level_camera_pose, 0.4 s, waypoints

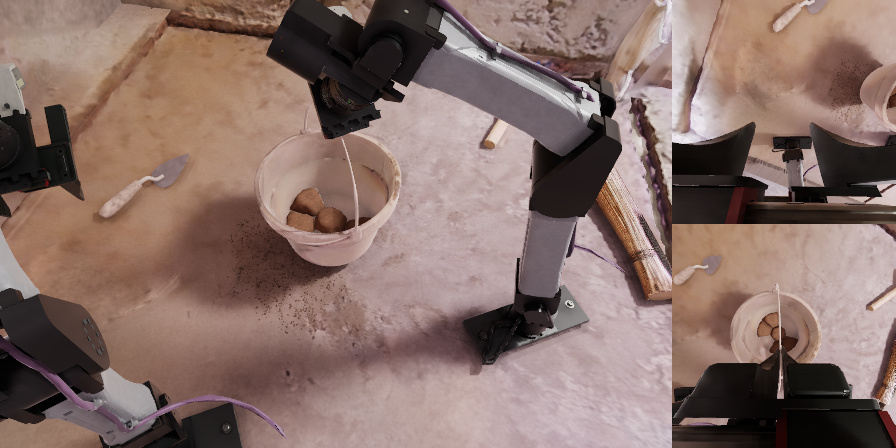R 0 462 516, -20 72 67, 94 -6 35, 2. L -382 462 382, -14 89 44, 95 0 31, 87. Camera 771, 0 81 59, 100 0 0
R500616379480572567594494535002 L404615345486589544595500531087

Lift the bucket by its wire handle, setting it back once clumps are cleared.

R502612380479568570595496532000
